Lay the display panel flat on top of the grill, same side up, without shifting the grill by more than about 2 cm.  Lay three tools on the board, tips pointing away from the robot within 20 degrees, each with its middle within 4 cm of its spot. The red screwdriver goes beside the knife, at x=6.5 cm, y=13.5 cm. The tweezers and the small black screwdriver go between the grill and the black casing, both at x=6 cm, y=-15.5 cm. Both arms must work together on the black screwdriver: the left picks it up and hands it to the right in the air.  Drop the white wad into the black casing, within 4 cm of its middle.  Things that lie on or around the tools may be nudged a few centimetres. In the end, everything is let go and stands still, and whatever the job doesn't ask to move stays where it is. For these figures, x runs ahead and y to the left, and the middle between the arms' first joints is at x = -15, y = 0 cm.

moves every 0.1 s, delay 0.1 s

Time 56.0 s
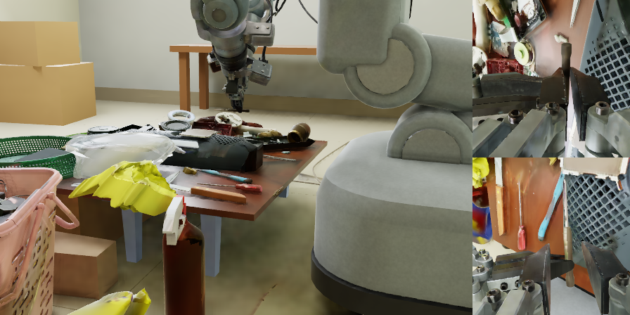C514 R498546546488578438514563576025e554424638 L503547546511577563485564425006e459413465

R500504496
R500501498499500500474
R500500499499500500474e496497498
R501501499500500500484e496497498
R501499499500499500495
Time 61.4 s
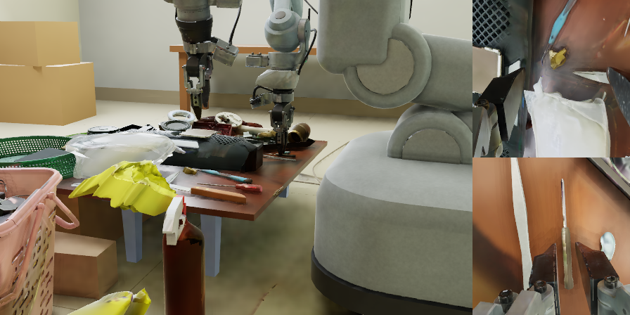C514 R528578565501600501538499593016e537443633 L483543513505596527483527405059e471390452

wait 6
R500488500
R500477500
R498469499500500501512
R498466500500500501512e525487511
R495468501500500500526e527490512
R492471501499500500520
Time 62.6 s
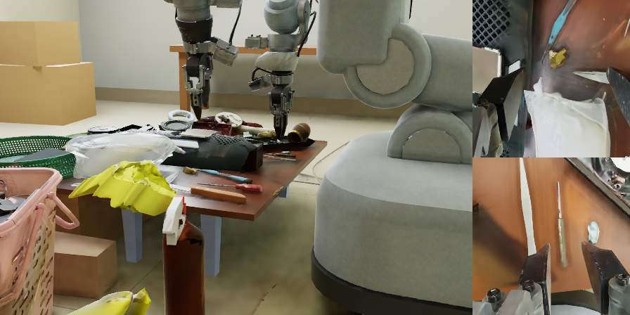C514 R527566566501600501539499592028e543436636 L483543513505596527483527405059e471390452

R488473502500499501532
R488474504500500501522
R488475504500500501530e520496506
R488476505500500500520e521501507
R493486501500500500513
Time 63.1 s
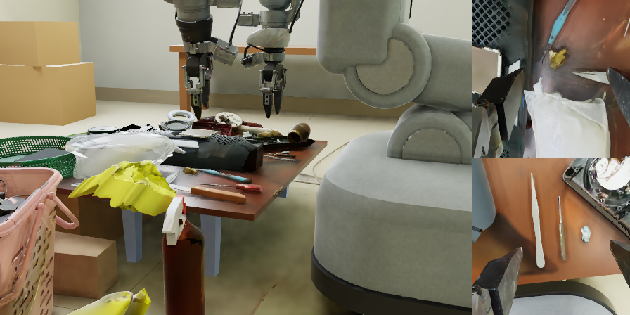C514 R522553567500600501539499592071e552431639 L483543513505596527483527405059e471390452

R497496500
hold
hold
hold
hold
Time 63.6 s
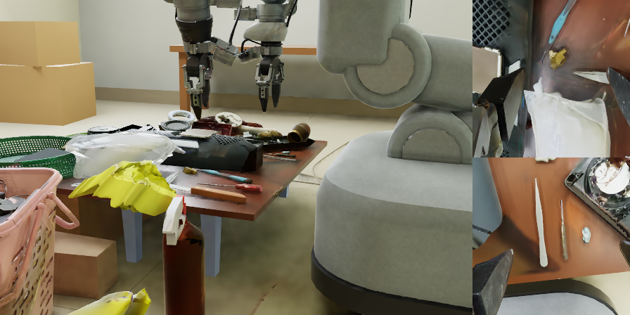C514 R521551567500600501539499592079e554432640 L483543513505596527483527405059e471390452

hold
hold
hold
hold
hold
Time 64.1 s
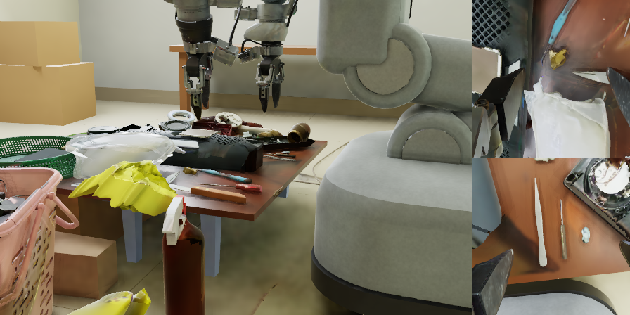C514 R521551567500600501539499592079e554432640 L483543513505596527483527405059e471390452

hold
hold
hold
hold
hold
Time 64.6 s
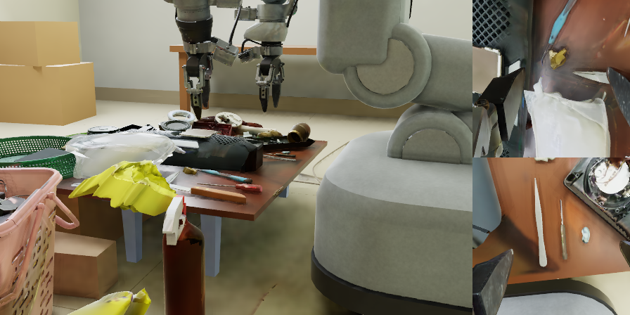C514 R521551567500600501539499592079e554432640 L483543513505596527483527405059e471390452

done
